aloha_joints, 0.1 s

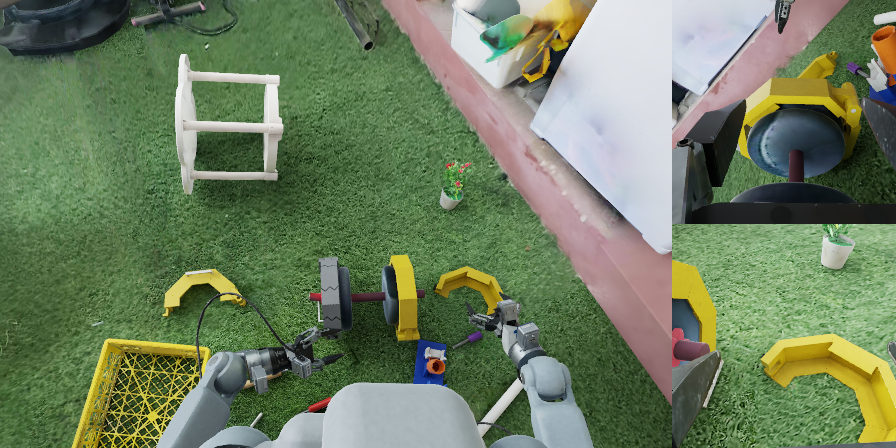R joints -95 56 40 107 26 -19 -17, 425 -333 246, 80 23 -56, 28 -96 1, 101. L joints 91 -50 -21 -104 16 -45 31, 278 65 296, 31 -93 -20, -74 -10 -67, 71. Camera 63 58 1472, 43 2 -90, 3 -100 -1
[1.585, -0.865, -0.372, -1.809, 0.275, -0.789, 0.544, 0.70, -1.653, 0.981, 0.706, 1.865, 0.457, -0.333, -0.291, 1.00]

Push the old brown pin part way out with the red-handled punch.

[1.475, -0.805, -0.271, -1.792, 0.381, -0.814, 0.566, 0.69, -1.653, 0.981, 0.706, 1.865, 0.457, -0.333, -0.291, 1.00]
